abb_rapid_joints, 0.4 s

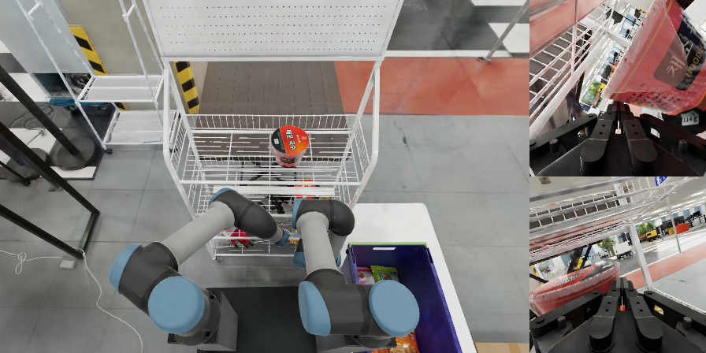R joints -181 32 65 -282 -108 17, 539 -201 559, 94 -32 8, -28 -90 -32, 1. L joints -212 31 41 -251 -109 63, 642 -85 562, 63 -78 -1, -37 -29 -88, 1. Camera -112 37 1817, 54 2 -84, 1 -100 -1
T_ROB_R: MoveAbsJ [-181.0,32.3,64.7,-281.6,-107.9,17.3], vmax, fine, tool0;
T_ROB_R: g_MoveTo 1.2;
T_ROB_L: MoveAbsJ [-211.7,30.6,41.2,-251.1,-109.1,62.6], vmax, fine, tool0;
T_ROB_L: g_MoveTo 1.3;

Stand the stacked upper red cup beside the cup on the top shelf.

T_ROB_R: MoveAbsJ [-180.6,32.0,64.4,-281.2,-108.1,17.2], vmax, fine, tool0;
T_ROB_R: g_MoveTo 0.0;
T_ROB_L: MoveAbsJ [-212.0,30.7,42.0,-251.7,-108.6,62.6], vmax, fine, tool0;
T_ROB_L: g_MoveTo 0.6;
